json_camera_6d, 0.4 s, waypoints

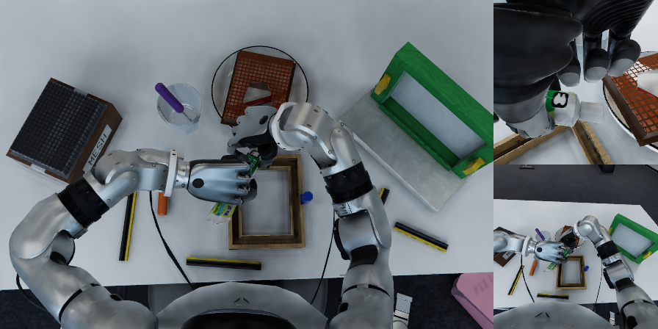R 10 -6 879, 1 64 77, 87 38 -33, 27, tips 6 -73 136, 5 -113 136, 13 -74 87, 27 -78 83, 40 -81 75. L -9 22 856, 40 -16 90, 88 33 -33, 26, tips -4 75 133, -6 115 132, 5 79 82, 19 82 79, 34 82 75. Camera 947, 0 -25 -97
{"right": {"position": [0.010, -0.006, 0.879], "rotation": [0.500, -0.665, 0.555, 0.866, 0.378, -0.327], "gripper": 0.027, "thumb": [0.006, -0.073, 0.136], "index": [0.005, -0.113, 0.136], "middle": [0.013, -0.074, 0.087], "ring": [0.027, -0.078, 0.083], "little": [0.040, -0.081, 0.075]}, "left": {"position": [-0.009, 0.022, 0.856], "rotation": [0.247, -0.930, -0.270, 0.882, 0.332, -0.334], "gripper": 0.026, "thumb": [-0.004, 0.075, 0.133], "index": [-0.006, 0.115, 0.132], "middle": [0.005, 0.079, 0.082], "ring": [0.019, 0.082, 0.079], "little": [0.034, 0.082, 0.075]}}

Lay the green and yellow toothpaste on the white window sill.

{"right": {"position": [0.010, -0.006, 0.879], "rotation": [0.499, -0.665, 0.556, 0.866, 0.376, -0.328], "gripper": 0.012, "thumb": [0.006, -0.074, 0.136], "index": [0.005, -0.113, 0.136], "middle": [0.013, -0.074, 0.087], "ring": [0.027, -0.078, 0.083], "little": [0.040, -0.081, 0.075]}, "left": {"position": [-0.009, 0.022, 0.857], "rotation": [0.252, -0.932, -0.261, 0.885, 0.331, -0.328], "gripper": 0.037, "thumb": [-0.004, 0.074, 0.134], "index": [-0.006, 0.117, 0.133], "middle": [0.005, 0.079, 0.082], "ring": [0.019, 0.082, 0.079], "little": [0.034, 0.082, 0.075]}}
